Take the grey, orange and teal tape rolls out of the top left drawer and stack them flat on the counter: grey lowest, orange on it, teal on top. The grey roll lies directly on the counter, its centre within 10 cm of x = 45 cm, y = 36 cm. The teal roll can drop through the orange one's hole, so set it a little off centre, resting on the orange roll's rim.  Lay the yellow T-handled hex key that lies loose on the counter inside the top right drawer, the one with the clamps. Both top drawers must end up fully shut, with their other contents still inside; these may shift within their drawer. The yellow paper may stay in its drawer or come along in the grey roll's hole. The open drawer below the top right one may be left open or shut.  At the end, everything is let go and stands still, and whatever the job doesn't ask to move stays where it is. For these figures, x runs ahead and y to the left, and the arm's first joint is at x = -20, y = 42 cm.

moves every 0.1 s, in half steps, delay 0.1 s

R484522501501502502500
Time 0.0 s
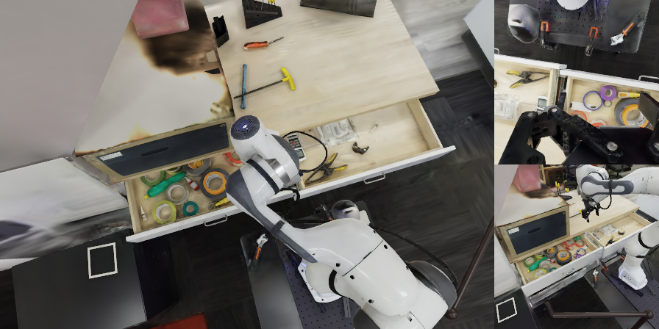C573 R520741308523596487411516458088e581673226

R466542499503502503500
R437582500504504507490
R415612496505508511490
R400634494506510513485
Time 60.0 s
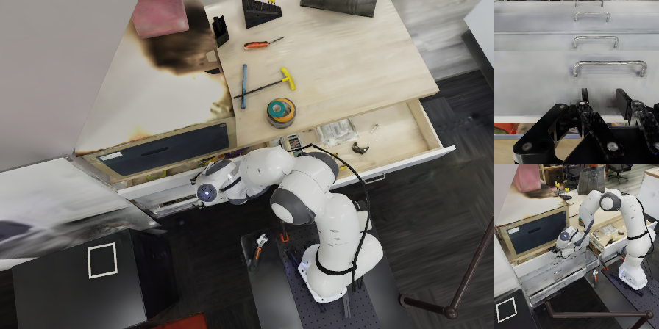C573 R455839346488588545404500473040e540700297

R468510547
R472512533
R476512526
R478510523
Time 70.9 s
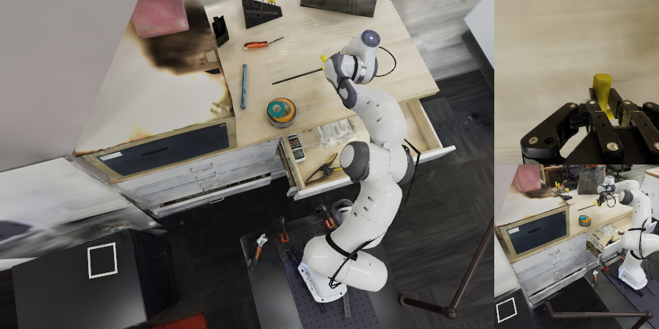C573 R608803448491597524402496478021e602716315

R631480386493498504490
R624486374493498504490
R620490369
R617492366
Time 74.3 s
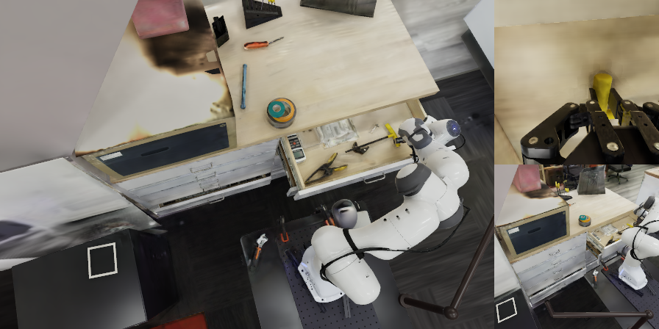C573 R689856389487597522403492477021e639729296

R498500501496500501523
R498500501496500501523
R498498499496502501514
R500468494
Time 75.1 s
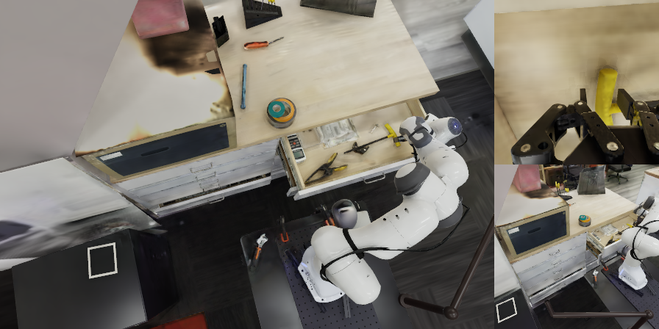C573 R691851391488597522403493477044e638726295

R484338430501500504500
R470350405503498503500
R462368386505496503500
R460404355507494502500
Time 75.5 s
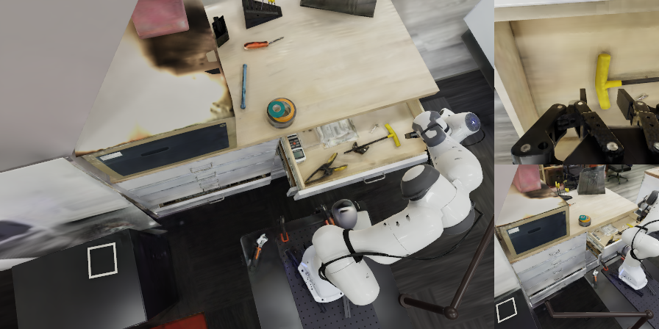C573 R694831385489596525403495477044e636713287

R459434333508492500500
R460468314510492497500
R460492305511492495500
R457518333507494496500
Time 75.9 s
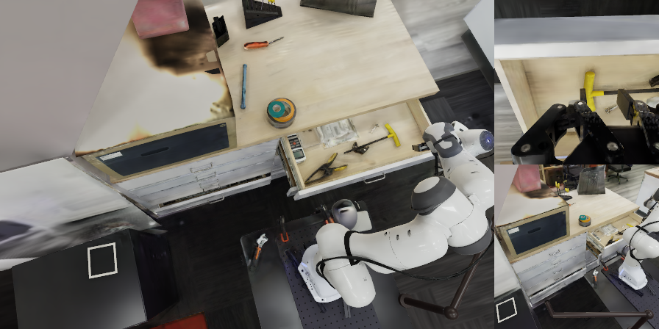C573 R695826361489594531404498472044e635700274

R456534365505496496500
R456552415
R460564455
R463556486
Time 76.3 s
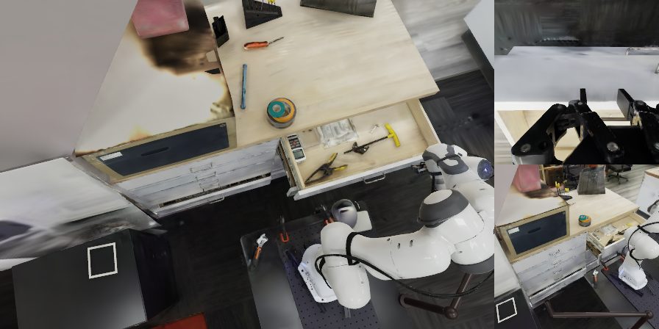C573 R693834348490594532404499471044e636698267

R470548505
R475530514
R480514516
R483500520
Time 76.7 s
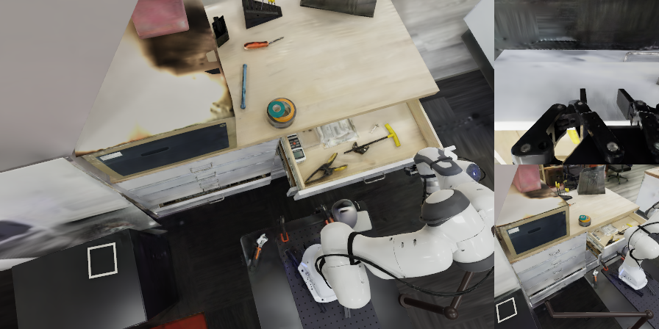C573 R689841351489594533404499470044e638701269

R488494522
R486492531
R483492542502504499500
R471490579505504503500
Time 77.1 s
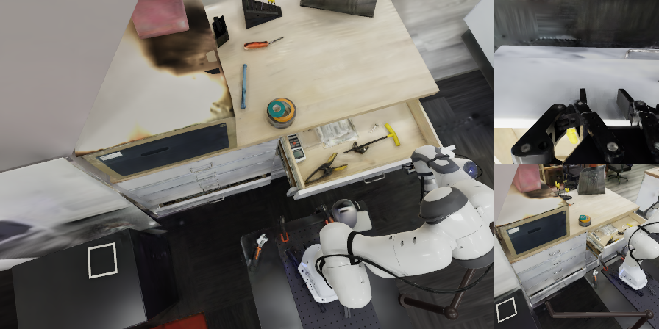C573 R688841353489594532405500470044e638702271

R460490614509504504500
R451490646514504504500
R445490666516502506500
R442490678518504505500
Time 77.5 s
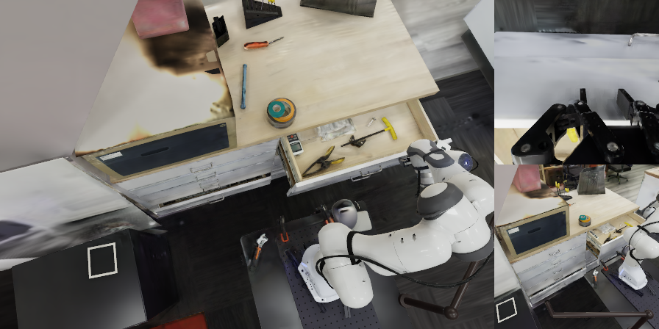C573 R684841369488593536405500469044e638706277

R442490680519504507500
R443490675517504508500
R444490671514504506500
R447490659510504505500
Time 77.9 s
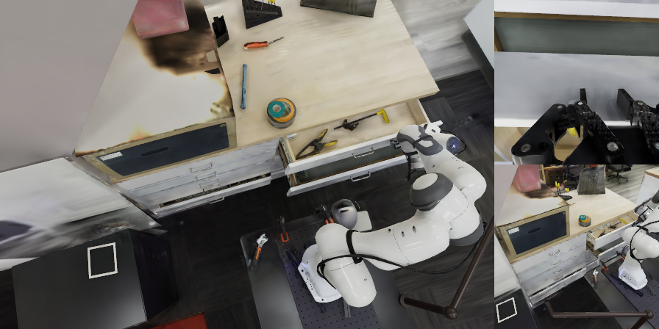C573 R677841389487590541405501469044e638713286

R450490650506504505500
R458490627503504503500
R464490606
R474490581
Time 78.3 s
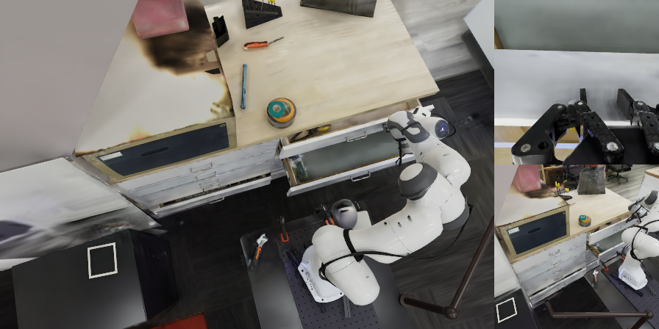C573 R671841408487589545405502470044e635719295

R481490562
R488492543
R493492531
R493492527
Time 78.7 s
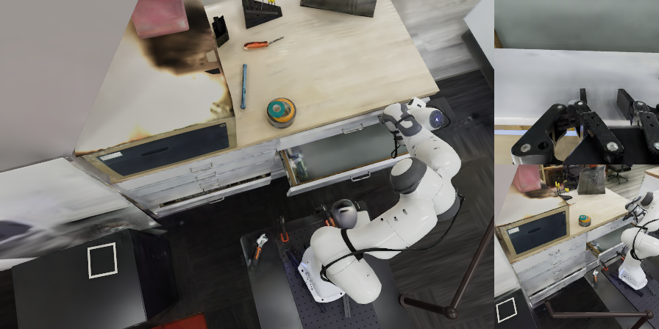C573 R669841416487588545405501470044e633723300

R493492525
R491492526
R489490528
R488490529
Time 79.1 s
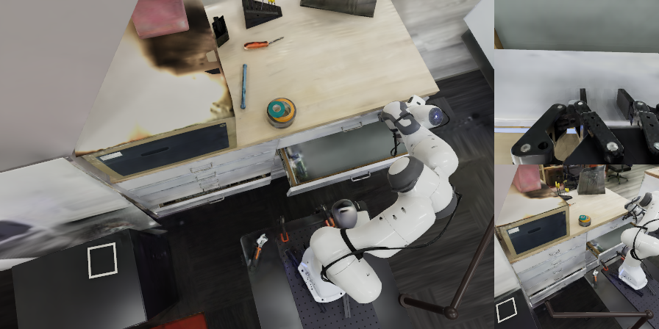C573 R668841419487588545405501470044e632725301

R488490529
R490490524
R490490522
R487488520
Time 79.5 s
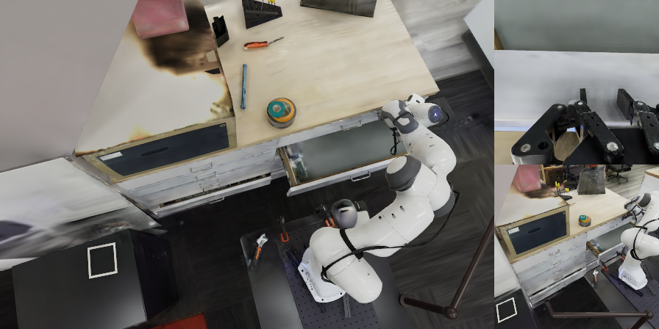C573 R668842419487589544405501470044e632726302

R487488520
R487488520
R487488520
R487488520
R487488520
R494484495498502501506
R502482470494502502506
R512466434489502499521
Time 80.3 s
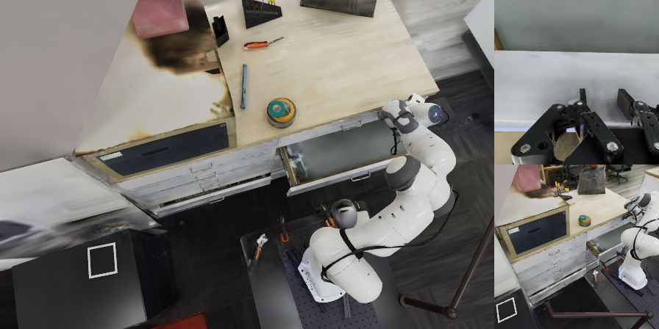C573 R669842419487589544405500470050e632725302

R524450397485502498516
R523420379480502497528
R515394373478502496518
R502386385479500498523
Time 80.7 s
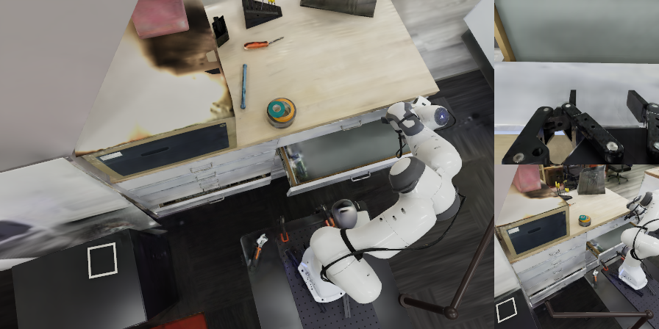C573 R675837411489591540404501471073e632719298

R491390398479500498516
R482422418483502499507
R479454435485504500500
R477478449490504501500
